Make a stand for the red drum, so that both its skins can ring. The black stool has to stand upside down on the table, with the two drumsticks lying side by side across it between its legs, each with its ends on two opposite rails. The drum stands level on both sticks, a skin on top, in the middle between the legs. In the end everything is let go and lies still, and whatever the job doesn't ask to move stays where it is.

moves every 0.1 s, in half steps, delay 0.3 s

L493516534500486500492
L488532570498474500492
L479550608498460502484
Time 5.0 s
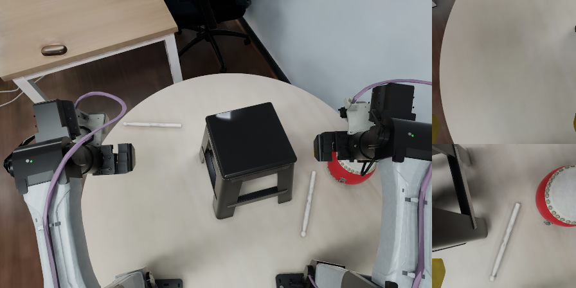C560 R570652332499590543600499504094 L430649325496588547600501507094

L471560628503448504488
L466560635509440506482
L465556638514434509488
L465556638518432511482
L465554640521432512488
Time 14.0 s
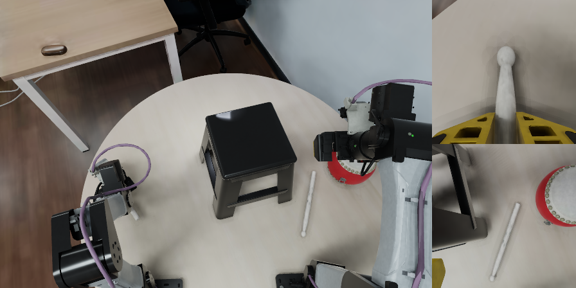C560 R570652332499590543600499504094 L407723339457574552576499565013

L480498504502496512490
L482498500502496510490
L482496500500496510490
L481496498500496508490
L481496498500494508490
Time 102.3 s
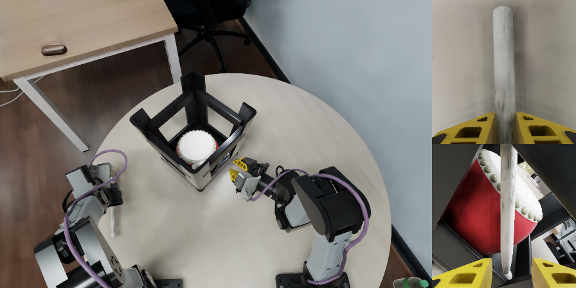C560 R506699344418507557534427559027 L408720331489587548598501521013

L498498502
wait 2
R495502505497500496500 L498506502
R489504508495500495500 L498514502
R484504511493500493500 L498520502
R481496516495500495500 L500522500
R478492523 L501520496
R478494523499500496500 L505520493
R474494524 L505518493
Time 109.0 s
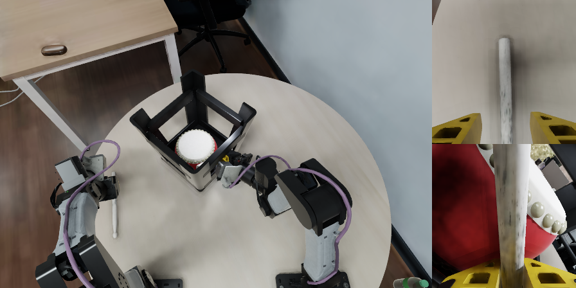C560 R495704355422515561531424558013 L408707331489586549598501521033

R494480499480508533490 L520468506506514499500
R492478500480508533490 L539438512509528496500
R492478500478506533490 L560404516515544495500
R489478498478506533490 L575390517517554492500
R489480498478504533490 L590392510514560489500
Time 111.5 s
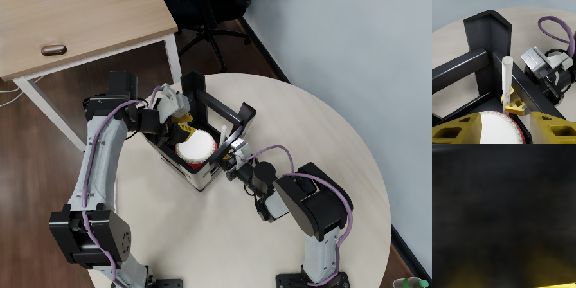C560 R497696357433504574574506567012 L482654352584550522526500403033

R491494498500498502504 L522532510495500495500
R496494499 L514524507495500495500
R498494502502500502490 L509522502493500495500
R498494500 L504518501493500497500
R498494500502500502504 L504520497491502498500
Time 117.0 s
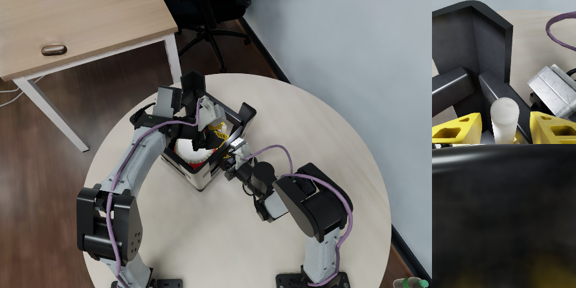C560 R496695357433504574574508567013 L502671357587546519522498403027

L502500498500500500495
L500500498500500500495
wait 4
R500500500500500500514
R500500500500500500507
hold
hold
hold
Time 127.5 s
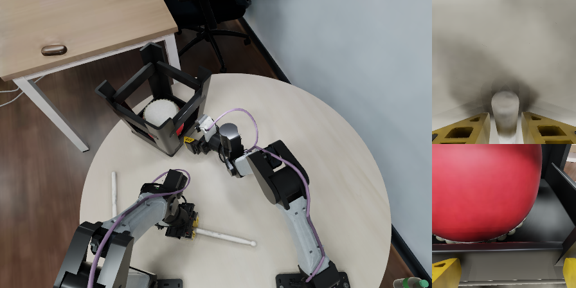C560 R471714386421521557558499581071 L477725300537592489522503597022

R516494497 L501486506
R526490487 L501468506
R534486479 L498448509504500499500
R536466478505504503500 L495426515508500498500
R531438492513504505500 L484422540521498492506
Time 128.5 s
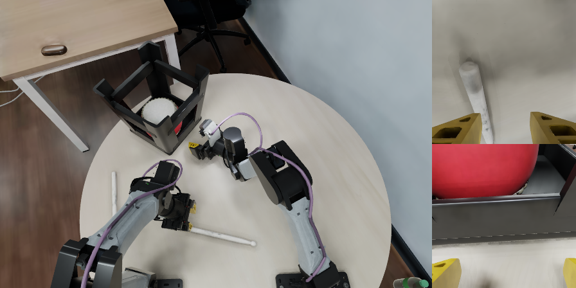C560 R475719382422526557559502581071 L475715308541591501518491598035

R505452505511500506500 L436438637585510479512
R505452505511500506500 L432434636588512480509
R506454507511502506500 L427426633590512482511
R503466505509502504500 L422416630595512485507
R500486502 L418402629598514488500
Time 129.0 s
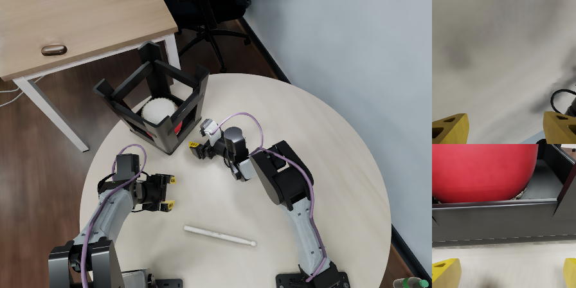C560 R476717382422525557559501581071 L460710329551579535507456589054

L412388628598516492500
R502510498 L407378625599518496500
R500510500 L403372616600520500500
R500508500 L408374600593522506500
R500506500 L412376587587524507500
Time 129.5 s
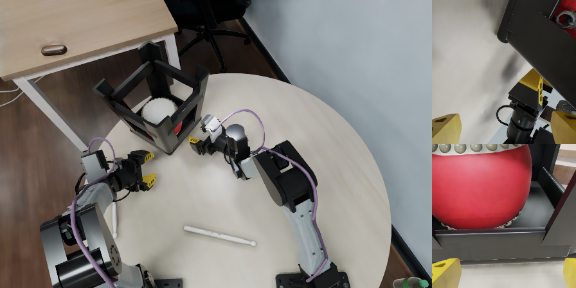C560 R476711383421519558559498581071 L442704350557550564498422563062

R500506500 L426384570575524509500
R500506500 L439396553566522511500
R500506500 L459416531549518512500
R498506500 L473430518539514510500
R498506500 L485446507529510510500
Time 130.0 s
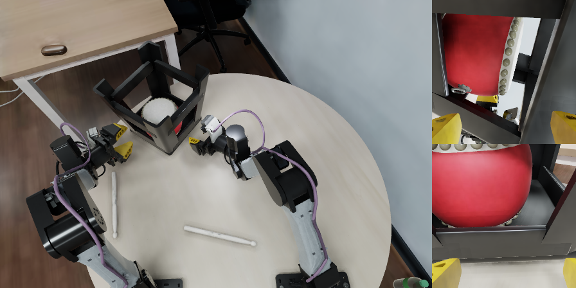C560 R476711383421520558559499581071 L424690369563518576498403524062

R500506500 L491458504520508508500
R500506500 L493464504516506509500
R500506500 L491468504516504509500
R500506500 L491470504514504509500
R500506500 L491472504514504507500
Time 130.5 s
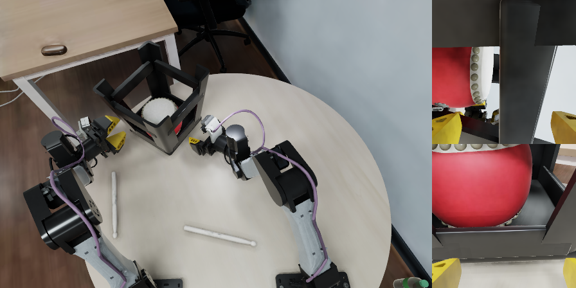C560 R476711383421520558559499581071 L420684372566508574500401511062

R500506500 L490476502512502508500
R500506500 L494486499509502504500
R500504500 L498494498
R500506500
R500504500
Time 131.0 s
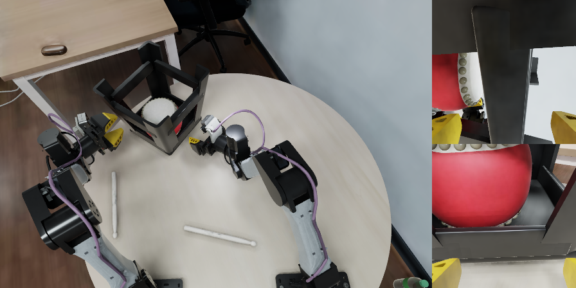C560 R476711383421520559559499580071 L419681373567506574503400506062

R500504500
R500504500
R500504500
R523490485 L509504504500494498500
R549476468 L520506508500490498500
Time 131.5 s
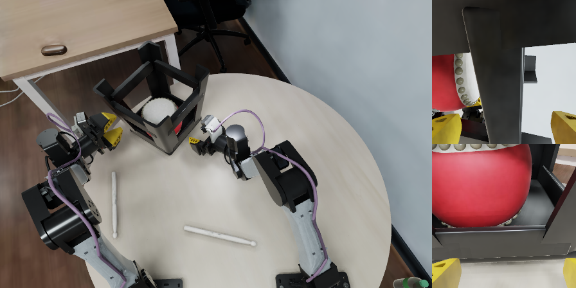C560 R476711383421520559559499580071 L419680373568505573504400503062

R570460451498498498500 L529510514500488498500
R576420454506498501500 L534512518500486498500
R572394455511496502495 L536506525502488498500
R569400447508492500495 L531504530502490500500
R569420437501490494491 L525504534500490500500
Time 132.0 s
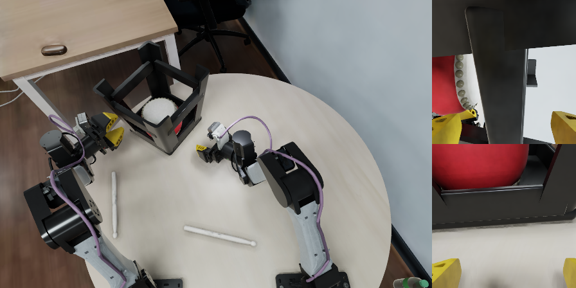C560 R484715377423527558561502579071 L421681374565505576503400504062

R572436430494490491494 L523508534498492498500
R573444426491490487491 L519504531500492498500
R574450422489488486494 L514500530500494500500
R573456420487488486491 L509496523
R573464418483488485494 L506494519
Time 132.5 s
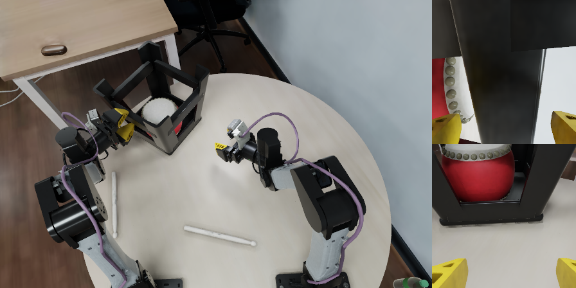C560 R500698368424527559561498579060 L428682379564504577502400504062

R572470414481488486491 L502498512
R571474410479488486494 L502502510
R566482411479486486491 L502504508
R558488413477486488494 L504502507
R540492427480486492500 L504500507
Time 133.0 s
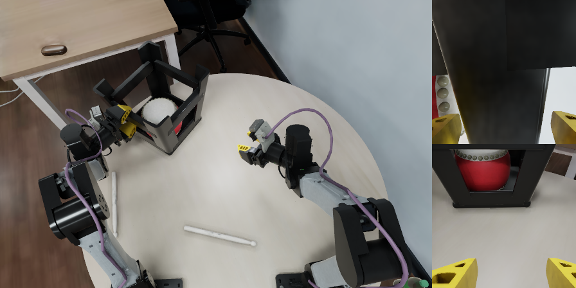C560 R516686358426535558560495580046 L429681381563504578502400503062

R525486442485488495500 L503500505
R508482460492488500500
R498482472496490503500
R494482481499492504500
R493478485503494504500
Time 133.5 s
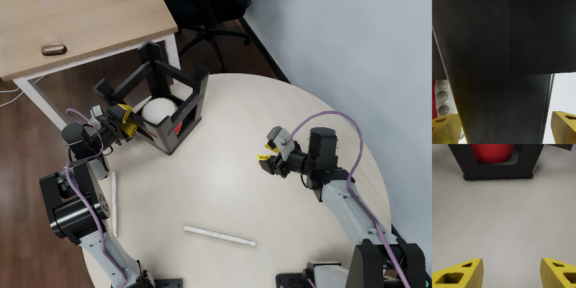C560 R528684347429547552558498581039 L429682382562504578503400503062

R493476487503494505500
R494474489505494505500
R494476491505494505500
R497482496
R500492500
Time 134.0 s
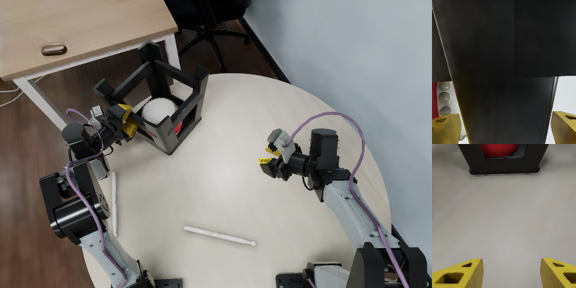C560 R528684345428548549556500583039 L429682382562504579502400504062

hold
hold
hold
hold
L500498500502500500460
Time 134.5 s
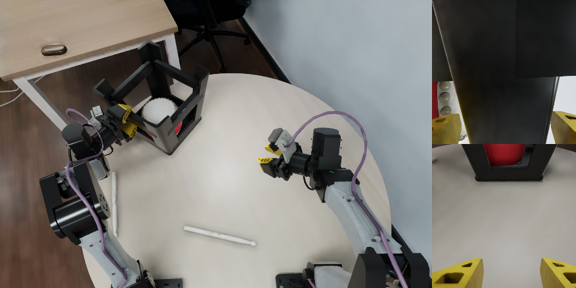C560 R527681344426546549554499584039 L429682382562504579502400504062

L500498500502500500460
L500498500502500500460
L500500500502500500462
L500500500500500500462
L500500500500500500462
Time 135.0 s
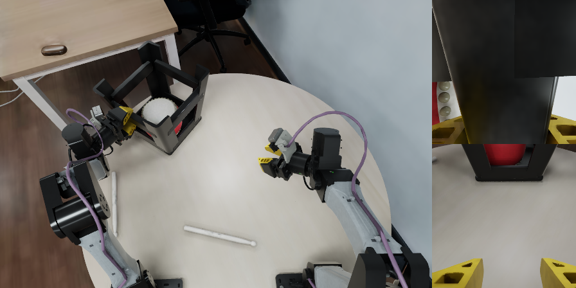C560 R527681344426546549554499584039 L429682382562504579502400504040

L504496499503500504490
L508492498505500505490
L517486492508500511490
L524482487511502516490
L533476481515502522490
L542472475520502527490
L549468470523502534490
L554466466526504538490
L558468466528504539490
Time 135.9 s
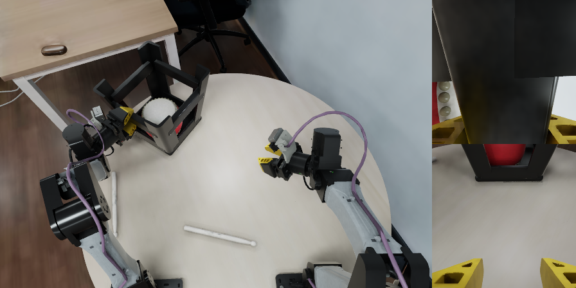C560 R527681344426546549554499584039 L430681382561505579504400503040

L560470463529504541490
L563472461529504541490
L565474460529504543490
L567478460529504543490
L567482458529504543490
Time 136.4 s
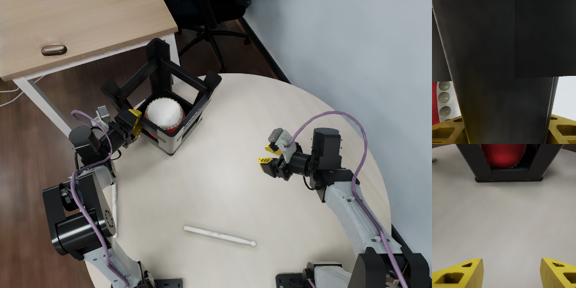C560 R527681344426546549554499584039 L438677376559506580519402493040

L567488458529504543490
L565490458529504543490
L565496458529504541490
L565500456529504541490
L563504457529504541490
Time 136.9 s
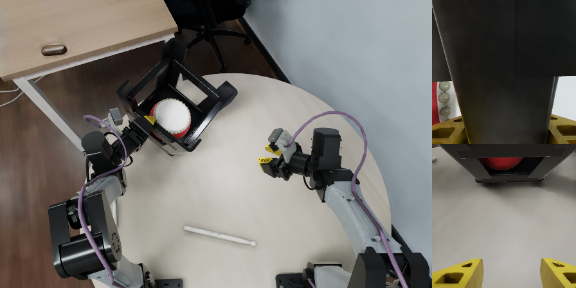C560 R527682344426546548554499584039 L448674370558507581539410480040

L563508457529504541490
L563512457529502541490
L562516455529502541490
L561522457527502541490
L557524458527502541490
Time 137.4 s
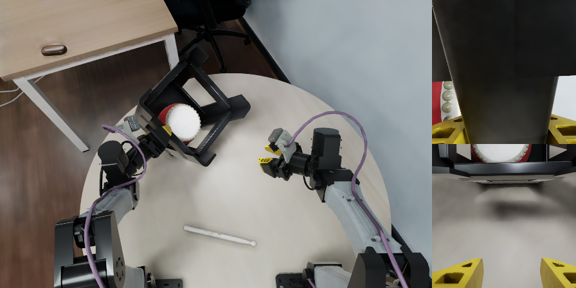C560 R527682344426546548554499584039 L459674363557508582557424468040

L553528459524502540490
L551532459524500538490
L549534461524498538490
L547538462524498536490
L542540465524498536490
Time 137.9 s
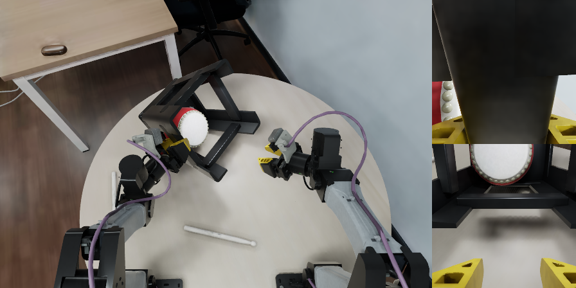C560 R527682344426546549554499584039 L471678356556508583572447456040

L538542468524498536490
L533542471523498532490
L529540474520496531490
L517530482517496521490
L508520488511496514490
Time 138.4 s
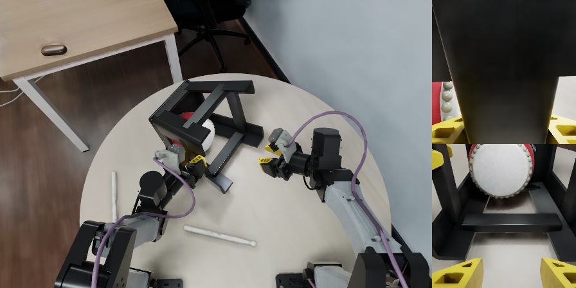C560 R527682344426546549554499584039 L481686349555509583582472449040

L497508495505496505490
L497506495
L495506495
L495506495
L495506495
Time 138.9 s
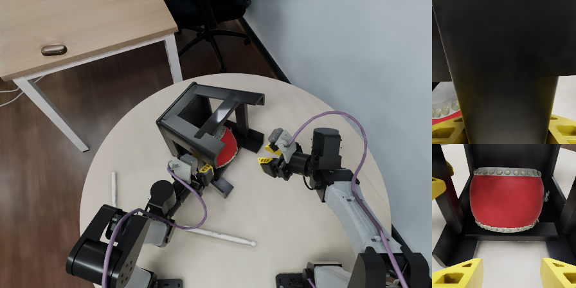C560 R527682344426546549554499584039 L486690346554508584584486447040

L495506495
L495506495
L495506495
L495504495
L495504497
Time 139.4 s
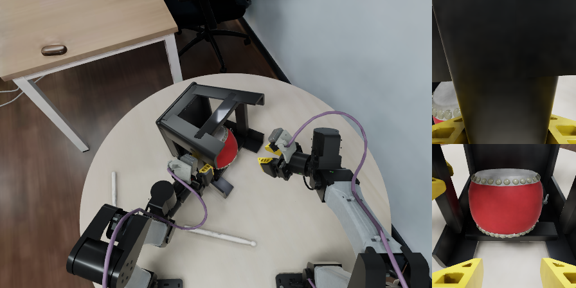C560 R527682344426546549554499584039 L486690346553508584584486448040

L498504498
L498504498
L500504498
L500504498
L500504498
L500504498
L500504498
L502504498
L500504498
L500504500
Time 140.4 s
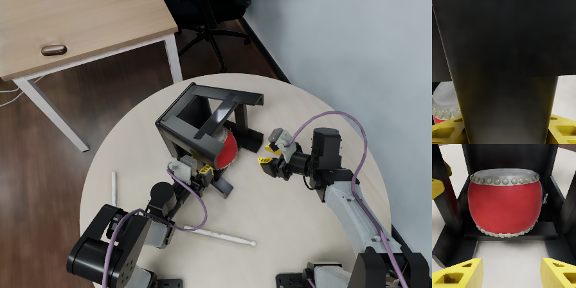C560 R527682344426546549554499584039 L485690345553507584584486448040

L500504500
L500504500
R473502516503500504500 L500504500
R443502532506502509500 L500504500
R419504543509502514493
R412502549510502518493 L500504500
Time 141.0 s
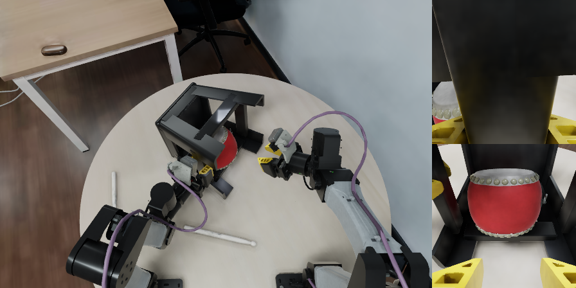C560 R527682345426546549555499584039 L485690345553507584584487448040

R419492555512506518494 L500504500
R424486558514508518500
R432480555513508516500
R437474554513508514500
R442468555515506513500
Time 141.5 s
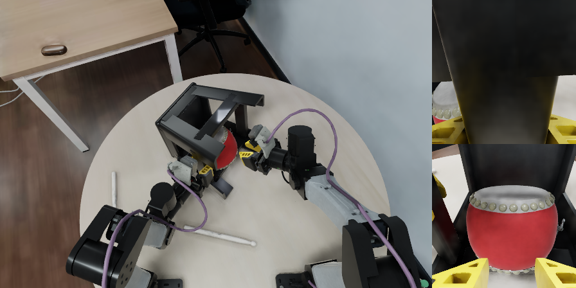C560 R513686351422540548553500585031 L485690345553507584584487448040

R441466553515506511500
R446474546512504510500
R449480541510504508500
R460486533508504509500
R469490527507504507500
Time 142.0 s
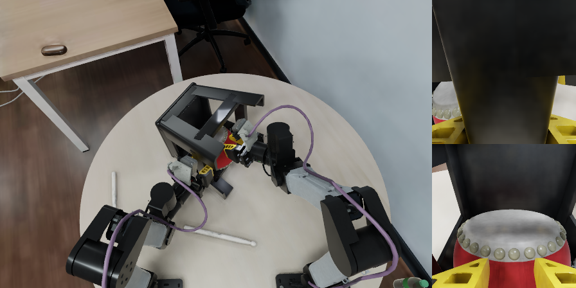C560 R501688359421535551554500584031 L485690345553507584584487448040

R477492519505502505500
R483498516505502505500
R484504511
R487512507
R488516502
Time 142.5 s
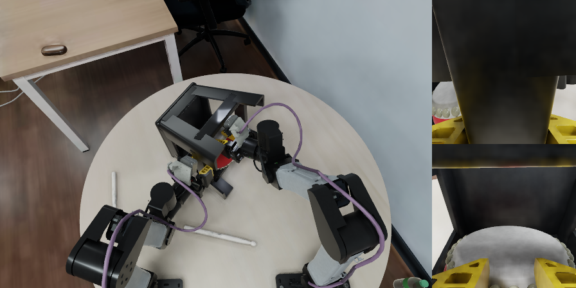C560 R496688363421531553555499583031 L485690345553507584584487448040

R490520500
R496524493494500499500
R502526487491500498500
R511530482491500496500
R518534478489500496500
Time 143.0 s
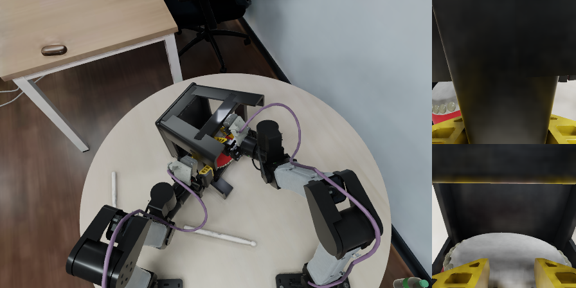C560 R495688365420527554555496583031 L485690345553507584584487448040

R521536473489500494500
R527538472487500495500
R529538474489502494500
R532538475488502492500
R530538476488502492500
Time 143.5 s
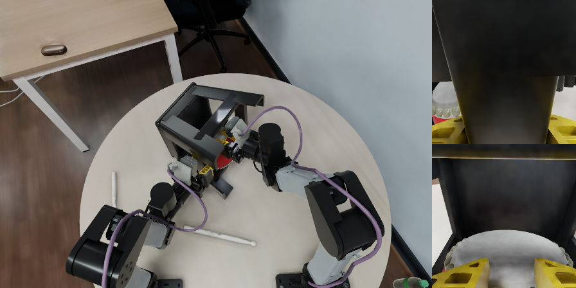C560 R496689363420526553554496584031 L485690345553507584584487448040

R530536476488502492500
R527532472488500492500
R527530472488500492500
R525518472491498494500
R523508473495498495500
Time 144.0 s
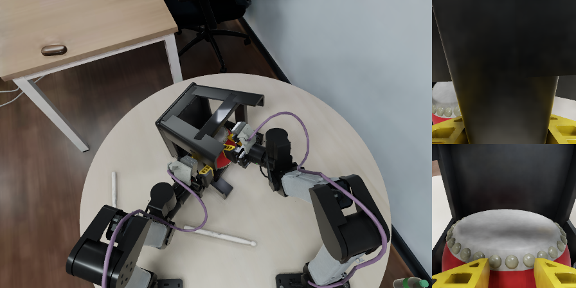C560 R502692360421529554556497583031 L485690345553507584584487448040

R521500475497496496500
R521498475499496496500
R521500473499496496500
R521502471497496496500
R519502472497494496500
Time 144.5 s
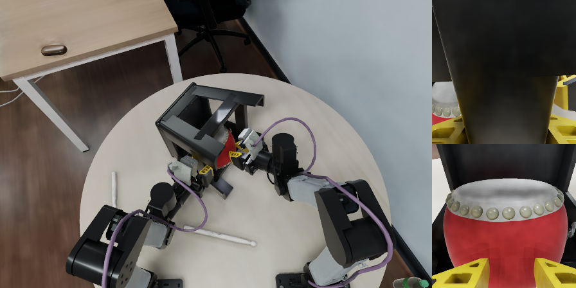C560 R507697357423535554557499582031 L485690345553507584584487448040

R519500474497494496500
R519500474497494496500
R521500471497494496500
R519502472495494497500
R518502470495494497500
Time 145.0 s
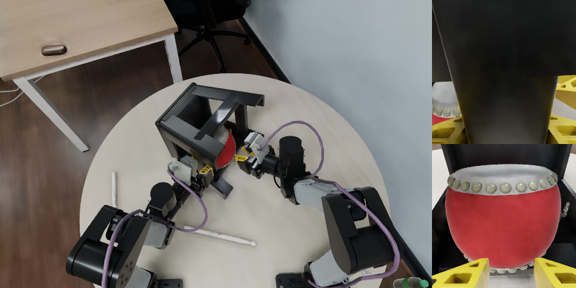C560 R512698354425538554557499582031 L485690345553507584584487448040

R513502473495494497500
R509502476497494496500
R502500481498494498500
R501500484
R499496484
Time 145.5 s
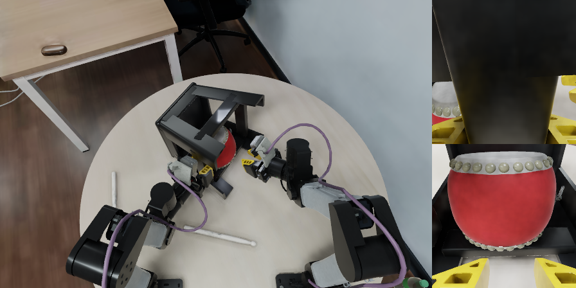C560 R517699351426541553557498582031 L485690345553507584584487448040

R497496486
R497494486
R496494489
R496494489
R498496492
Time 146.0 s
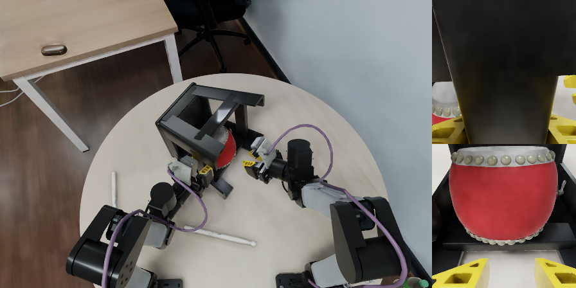C560 R517700350426542552557498582031 L485690345553507584584487448040

R499500496
hold
hold
hold
R506496499482514510511
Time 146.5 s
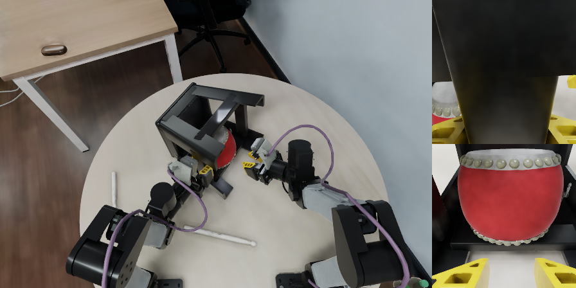C560 R517699349424541550555499584031 L485690345553507584584487448040

R509490496461526518511
R513484495446536525517
R518484496437544529511
R518486500433546530516
R519486504431548530511
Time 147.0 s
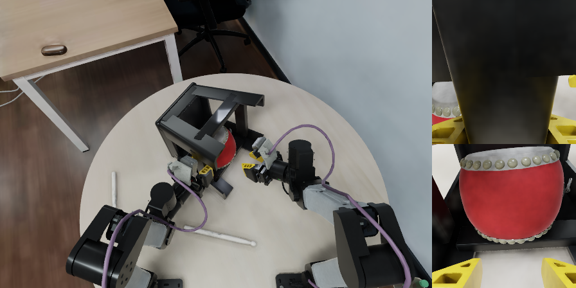C560 R517698348425542550559509581043 L485690345553507584584487448040

R516486509431550530514
R513488512431552532509
R507494513431552530512
R503498514431550530508
R499498516431550530511
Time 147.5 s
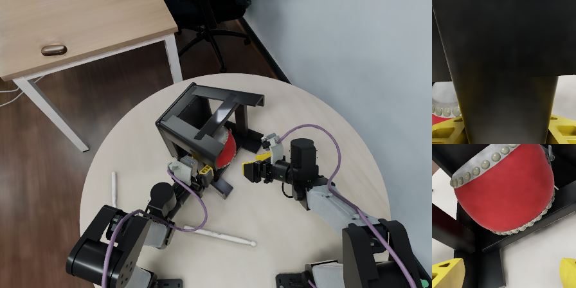C560 R519696345429549550570548553068 L485690345553507584584487448040

R495500515431550532507
R491508514431548530511
R490514512430548528508
R481510518439542523507
R474506524448536517500
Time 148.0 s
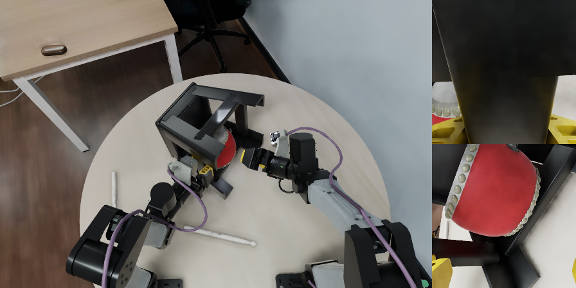C560 R520695347432556548566574507085 L485690345553507584584487448040

R462500534464526505500
R455498542475520497500
R452498544484514491500
R454500544488512490500
R459508541492510489500
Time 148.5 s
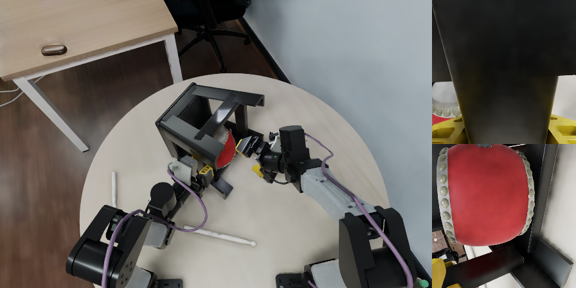C560 R515696349434562541555578471093 L485690345553507584584487448040

R463512538492510489500
R468518535494508491500
R472518532496508493500
R483520526499508494500
R488520523501506494500
